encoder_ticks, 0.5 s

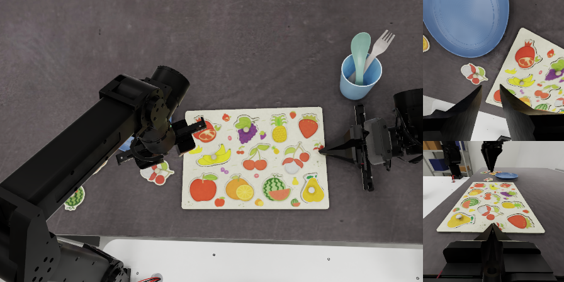R joints 7 112 42 -7 -68 -77, 266 -110 13, -3 93 -37, 100 3 0, 0. L joints -25 91 62 -63 -1 -48, 240 195 68, -3 1 -100, 41 -91 -2, 33. Camera -3 1 842, 33 14 -93, 4 -99 -13
2131,3319,2523,1970,1277,1175,0,1763,3086,2759,1336,2042,1502,33

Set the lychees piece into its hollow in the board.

2130,3322,2520,1971,1302,1175,0,1848,3021,2634,1412,2045,1671,34
